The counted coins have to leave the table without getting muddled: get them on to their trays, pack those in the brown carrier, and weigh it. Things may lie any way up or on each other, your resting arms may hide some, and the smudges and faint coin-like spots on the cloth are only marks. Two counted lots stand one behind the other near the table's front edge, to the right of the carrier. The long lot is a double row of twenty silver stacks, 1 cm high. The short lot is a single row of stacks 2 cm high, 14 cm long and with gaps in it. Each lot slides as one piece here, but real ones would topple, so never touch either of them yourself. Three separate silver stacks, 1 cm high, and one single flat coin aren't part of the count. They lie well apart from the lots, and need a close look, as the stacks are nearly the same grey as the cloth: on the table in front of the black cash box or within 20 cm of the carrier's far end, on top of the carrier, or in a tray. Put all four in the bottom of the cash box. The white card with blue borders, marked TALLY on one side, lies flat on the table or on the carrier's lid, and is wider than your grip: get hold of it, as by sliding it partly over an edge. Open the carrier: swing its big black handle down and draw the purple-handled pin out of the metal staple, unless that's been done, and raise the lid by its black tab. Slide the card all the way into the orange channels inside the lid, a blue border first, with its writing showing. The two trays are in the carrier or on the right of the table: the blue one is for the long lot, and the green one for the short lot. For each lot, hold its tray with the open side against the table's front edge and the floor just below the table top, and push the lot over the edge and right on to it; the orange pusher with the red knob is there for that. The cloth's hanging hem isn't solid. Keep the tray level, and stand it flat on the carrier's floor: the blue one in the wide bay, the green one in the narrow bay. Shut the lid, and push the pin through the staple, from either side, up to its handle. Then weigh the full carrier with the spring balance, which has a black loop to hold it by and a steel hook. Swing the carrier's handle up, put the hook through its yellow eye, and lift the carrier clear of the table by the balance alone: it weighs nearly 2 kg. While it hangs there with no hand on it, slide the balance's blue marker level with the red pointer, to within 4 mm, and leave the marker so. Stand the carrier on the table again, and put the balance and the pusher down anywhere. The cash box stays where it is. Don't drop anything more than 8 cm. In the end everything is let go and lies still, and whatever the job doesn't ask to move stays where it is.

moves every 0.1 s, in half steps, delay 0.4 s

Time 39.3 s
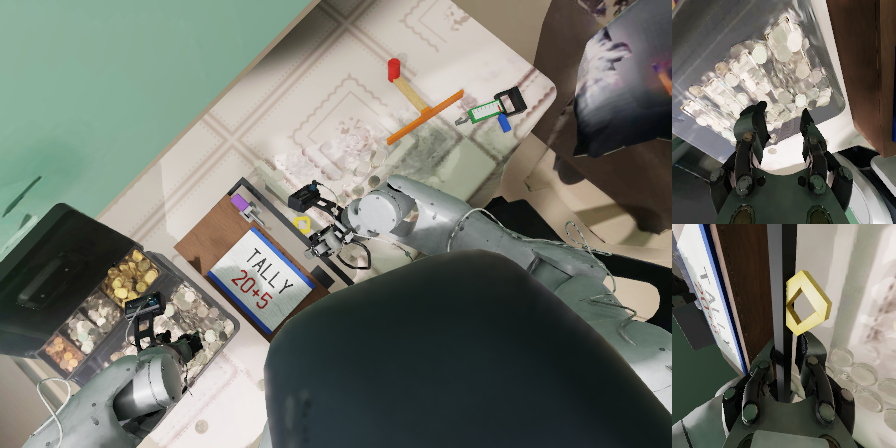C581 R484755276439574472552564557025e591693258 L422745230493598519595500532042e392629170

hold
hold
hold
hold
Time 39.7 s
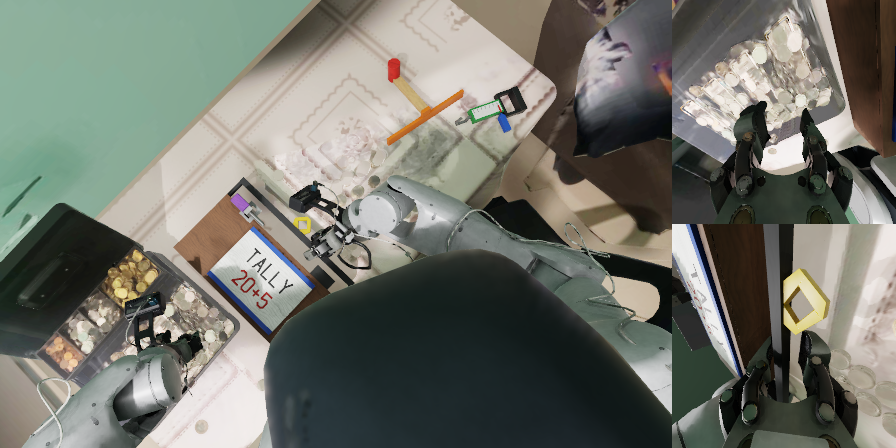C581 R484756276439574472552564557035e591694258 L422745230493598519595500532042e392629170

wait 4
R507492505 L501492509
R514482509 L504486518502504501500
R519478511503502499500 L504482529
R519478511 L506482530501504498500
R520480509 L506482530501504498500
R521480512 L506482530502506501500
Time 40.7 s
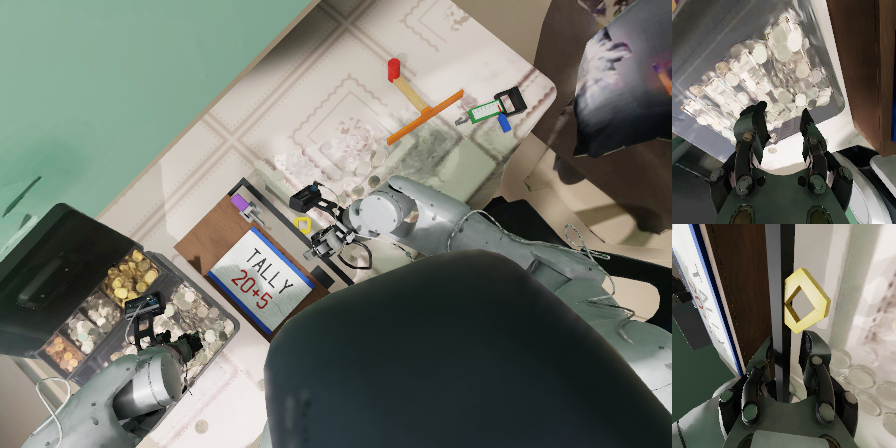C581 R484755276439574472551565557036e591694257 L422744231493598519595500532042e391629170

R521480512502500501500 L506482530
R519478511 L508482531500504500500
R513488505 L506488519
R511490510504500499500 L503488520502504501500
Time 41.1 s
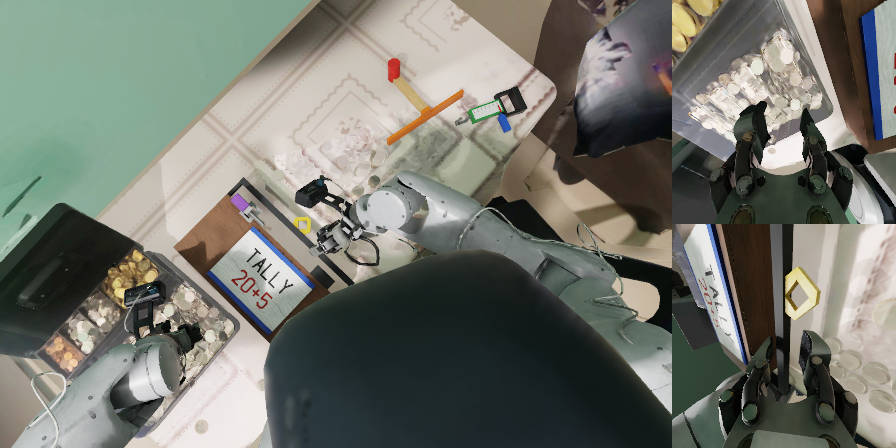C581 R488751278439574473552564557036e595693258 L422741235494598520596500529042e391629172

R510490514507498498500 L504486523
R512486519509498499500 L506482530503504499500
R511484521511500500500 L508482531501506498500
R513486522511500500500 L506484530
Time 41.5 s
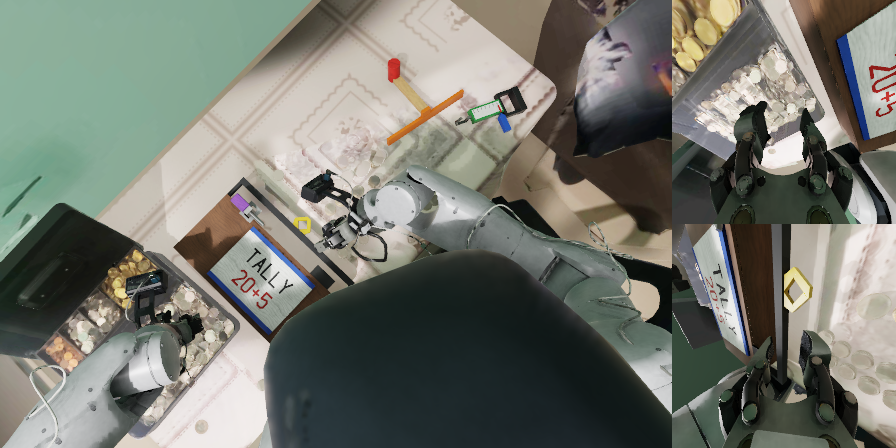C581 R490748280438574474551563558036e598691258 L423738240494598520596500527042e391630174

R511486521509500499500 L505482532502504501500
R511486521511498500500 L504482529502504501500
R511484521511498500500 L504484529502506501500
R510490514506500500500 L503490520
